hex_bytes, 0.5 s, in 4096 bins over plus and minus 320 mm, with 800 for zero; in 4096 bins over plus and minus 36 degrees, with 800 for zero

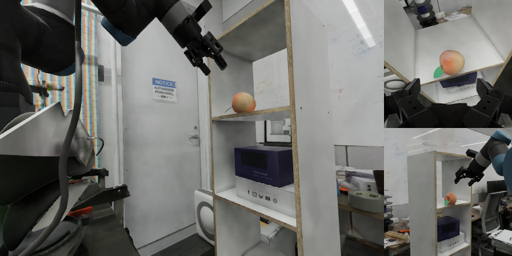R 79 -192 496, 63 67 40, 40 17 -90, 85. Camera -56, 0 -3 100, 100 4 0

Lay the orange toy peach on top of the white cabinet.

7F88568E089A950750005
